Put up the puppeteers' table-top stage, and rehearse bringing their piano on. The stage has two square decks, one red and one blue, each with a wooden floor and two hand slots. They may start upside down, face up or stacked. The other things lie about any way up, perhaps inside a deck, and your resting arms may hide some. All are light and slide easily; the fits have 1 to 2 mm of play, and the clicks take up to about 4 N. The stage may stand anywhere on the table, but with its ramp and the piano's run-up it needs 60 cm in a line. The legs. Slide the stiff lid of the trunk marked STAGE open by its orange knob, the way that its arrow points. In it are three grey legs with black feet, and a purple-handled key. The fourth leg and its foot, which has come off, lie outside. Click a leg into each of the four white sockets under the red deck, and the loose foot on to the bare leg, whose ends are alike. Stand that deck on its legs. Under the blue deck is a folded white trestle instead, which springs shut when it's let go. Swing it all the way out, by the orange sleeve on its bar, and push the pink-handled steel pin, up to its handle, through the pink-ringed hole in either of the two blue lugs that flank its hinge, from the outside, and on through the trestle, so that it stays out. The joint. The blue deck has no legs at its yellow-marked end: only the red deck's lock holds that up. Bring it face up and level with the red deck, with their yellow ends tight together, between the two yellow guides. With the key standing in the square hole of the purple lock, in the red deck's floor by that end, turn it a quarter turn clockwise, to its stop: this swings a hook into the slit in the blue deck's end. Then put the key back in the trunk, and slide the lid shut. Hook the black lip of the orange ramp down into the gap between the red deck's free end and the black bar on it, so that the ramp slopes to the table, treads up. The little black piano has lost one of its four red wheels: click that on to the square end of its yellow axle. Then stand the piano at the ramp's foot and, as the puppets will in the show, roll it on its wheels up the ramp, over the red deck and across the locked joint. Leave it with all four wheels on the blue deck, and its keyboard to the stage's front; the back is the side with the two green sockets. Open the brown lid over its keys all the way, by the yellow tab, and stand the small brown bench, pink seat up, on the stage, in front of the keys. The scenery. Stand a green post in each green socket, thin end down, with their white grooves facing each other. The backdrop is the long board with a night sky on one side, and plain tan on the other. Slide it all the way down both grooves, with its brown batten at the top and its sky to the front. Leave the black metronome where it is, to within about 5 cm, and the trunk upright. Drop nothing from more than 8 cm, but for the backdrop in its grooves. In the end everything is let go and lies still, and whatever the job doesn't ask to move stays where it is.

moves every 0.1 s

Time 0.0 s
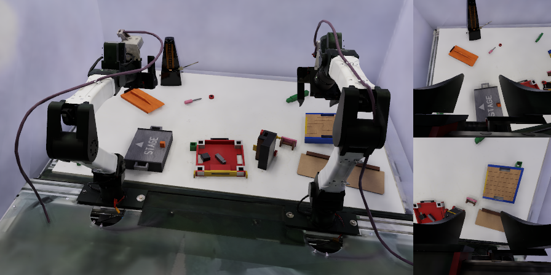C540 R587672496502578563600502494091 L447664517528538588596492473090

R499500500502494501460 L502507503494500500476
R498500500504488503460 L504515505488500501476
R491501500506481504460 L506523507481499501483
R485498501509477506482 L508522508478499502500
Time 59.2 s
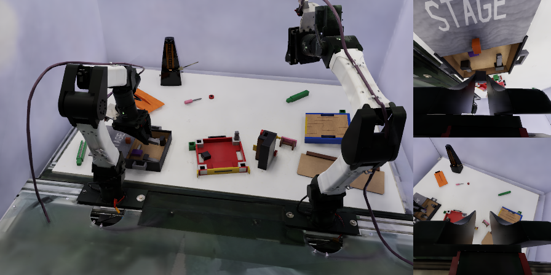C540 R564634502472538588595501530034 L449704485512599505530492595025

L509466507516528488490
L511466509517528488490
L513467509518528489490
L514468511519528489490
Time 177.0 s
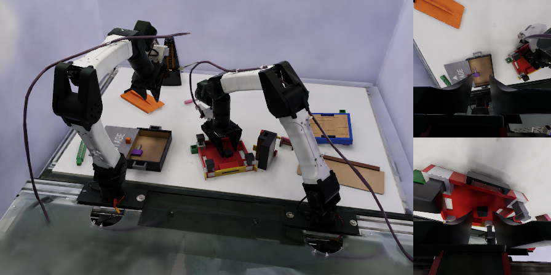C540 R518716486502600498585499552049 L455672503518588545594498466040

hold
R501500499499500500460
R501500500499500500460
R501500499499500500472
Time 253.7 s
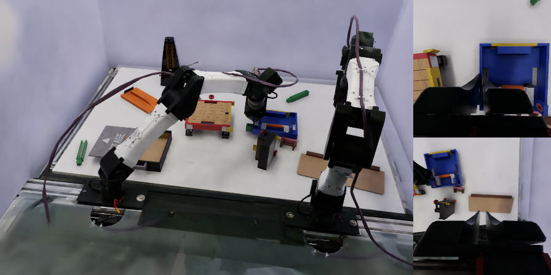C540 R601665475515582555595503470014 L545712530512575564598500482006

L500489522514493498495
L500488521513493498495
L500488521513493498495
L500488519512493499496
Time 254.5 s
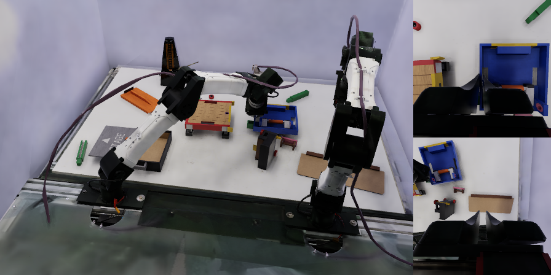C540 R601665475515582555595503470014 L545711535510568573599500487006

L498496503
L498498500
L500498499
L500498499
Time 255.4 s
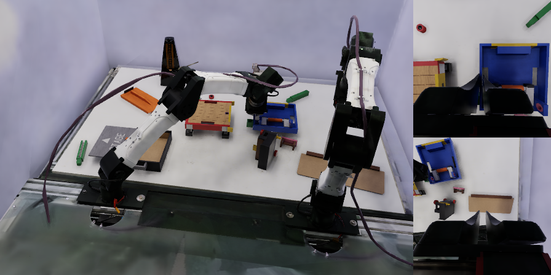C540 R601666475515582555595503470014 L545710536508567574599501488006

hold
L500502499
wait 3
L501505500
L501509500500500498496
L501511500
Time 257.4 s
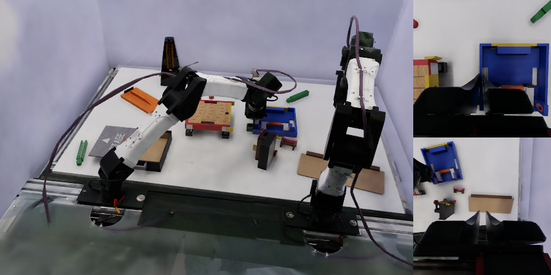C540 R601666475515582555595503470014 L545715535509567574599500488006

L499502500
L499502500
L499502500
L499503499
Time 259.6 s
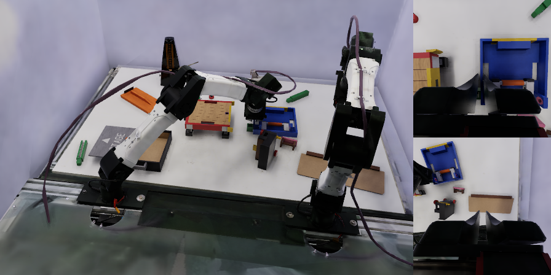C540 R601666475515582555595503470014 L544713531510568573599499488012

L497464471
L496474482
L494485494502497500500
L491493498501497501500
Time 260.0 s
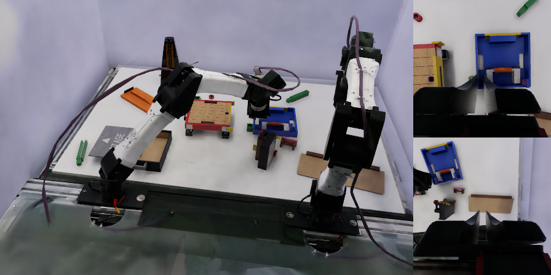C540 R601666475515582555595503470014 L546707525512567573599498486012

L491494499501497501500
L493493499
L496491500
L499489501
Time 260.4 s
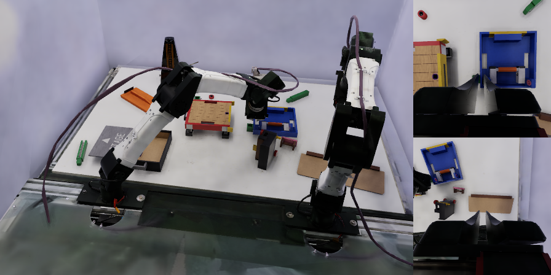C540 R601666475515582555595503470014 L544706524509567573599499488012

L501492501
L501497500
L501502500
L501504500
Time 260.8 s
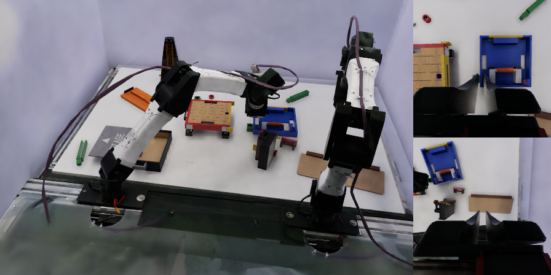C540 R601666475515582555595503470014 L544704525510566574599498488012

L501504500
L501504500
L501504500
L501504500
L501504500
L501503500
L501503500
L503481502502501496526
L505458504505501492526
L504436505507501488519
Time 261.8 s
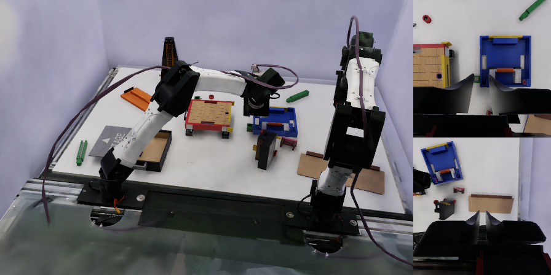C540 R601666475515582555595503470014 L544702525511566575599497488037

L504415506509502485500
L504426506508502487500
L500426507508502487500
L498429508507503488500
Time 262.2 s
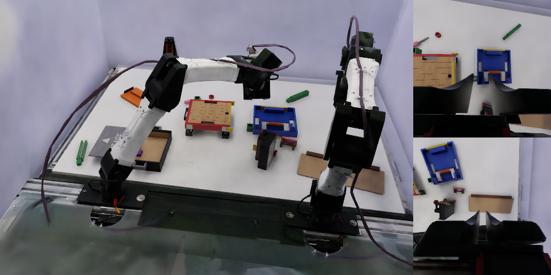C540 R601666475515582555595503470014 L544683525518559579598487488038

L494424509508504488500
L491412509509505487500
L493426506508505489500
L489424506508507490500
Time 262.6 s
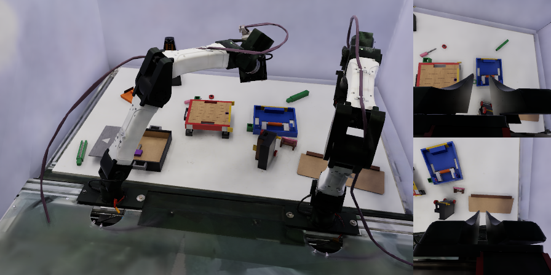C540 R601666475515582555595503470014 L541665528524552582597478486038

L485429505508508493500
L478428508509510495500
L471421510510511496500
L463420511512513499500
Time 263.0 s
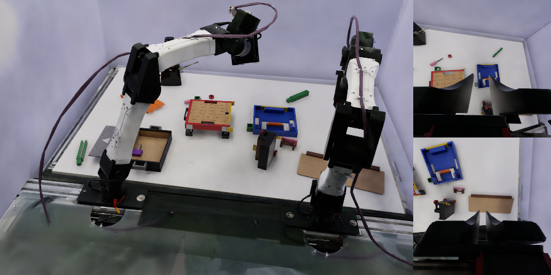C540 R601666475515582555595503470014 L533649532530545584595475480038

L459422511512515502500
L459438511512517506500
L463452511511518509500
L468466509510518512500
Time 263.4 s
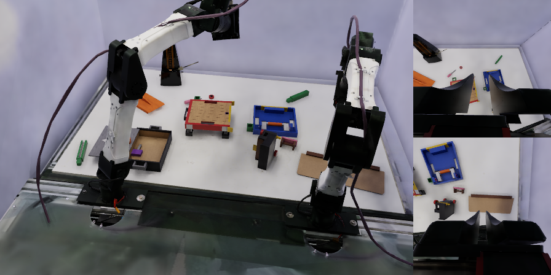C540 R601666475515582555595503470014 L520633537535538585593479471038

L470478510509519515500
L469485512509520517500
L475487510508518514500
L475492511507518515500
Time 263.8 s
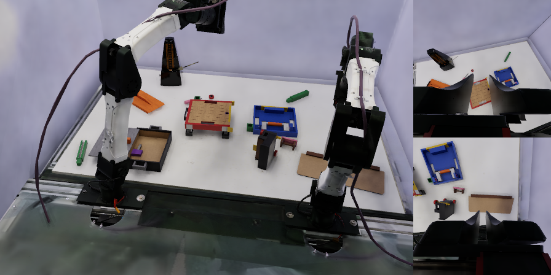C540 R601666475515582555595503470014 L507630544540539583591496459038

L476498511507519516500
L481500509506518515500
L480507513505518515500
L481514514503518515500
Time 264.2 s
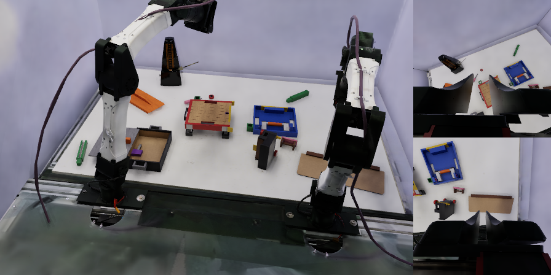C540 R601666475515582555595503470014 L499631548542542580586508450038

L483520515502518515500
L484530517500518514500
L488540519498517514500
L490550520495517514500
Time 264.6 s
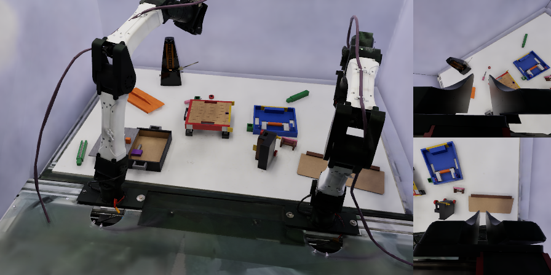C540 R601666475515582555595503470014 L489635554546546576578520441038

L493557520493516512500
L493558518492516511500
L494556516492515509500
L496555514492514508500
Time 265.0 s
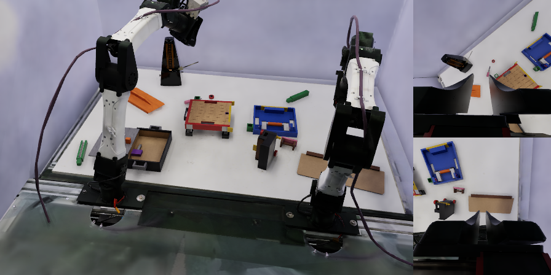C540 R601666475515582555595503470014 L484650560546556568570524433038

L497556512491513506500
L497558510490513506500
L497559508489512505500
L498560506489511504500
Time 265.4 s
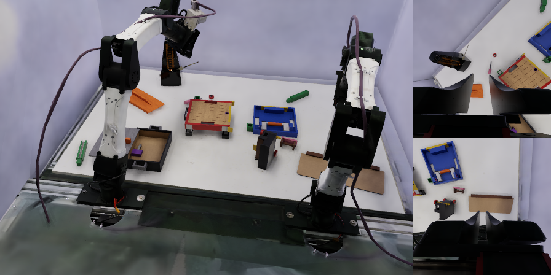C540 R601666475515582555595503470014 L481663563547565560564522427038

L498560504489510503500
L500560502488509503500
L500559501488508502500
L500560500488508502500
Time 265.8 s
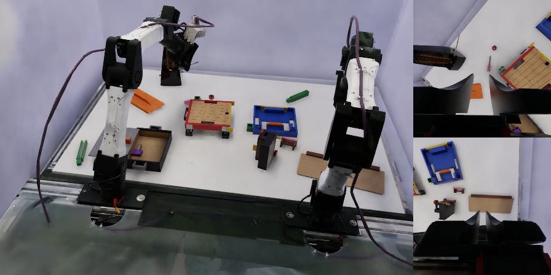C540 R601666475515582555595503470014 L479678565546572552561517423038

L500560497487507501500
L500560495487507501500
L501558493487506500500
L502546493489506500500
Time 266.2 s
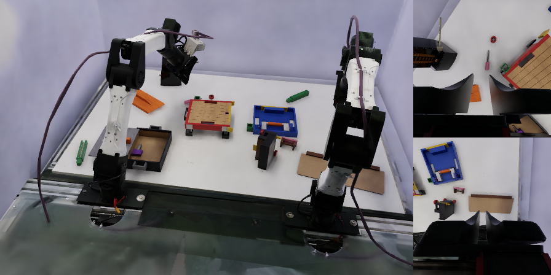C540 R601666475515582555595503470014 L478693564544579543559511420038

L502540493491506499500
L503534493492505499500
L503532492492505498500
L503532493492505498500
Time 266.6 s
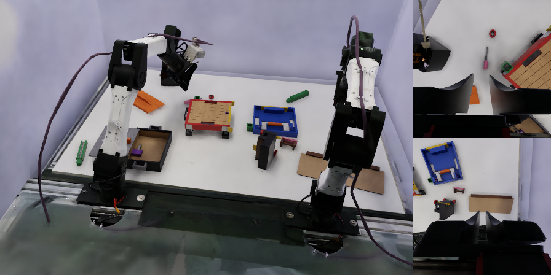C540 R601666475515582555595503470014 L477699564543581539558508419038

L503532493492505498500
L503529493493505498500
L503526493493504498500
L503524492494504498500
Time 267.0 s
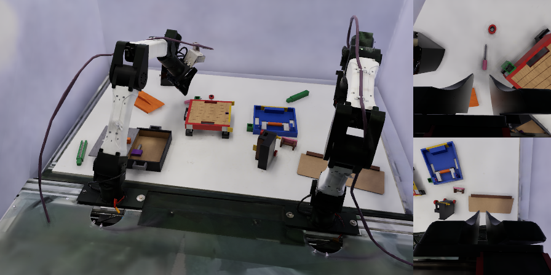C540 R601666475515582555595503470014 L477703563542583536558506419038

L503524493494504498500
L503525493493504498500
L504522494494504498500
L504519495495504497500
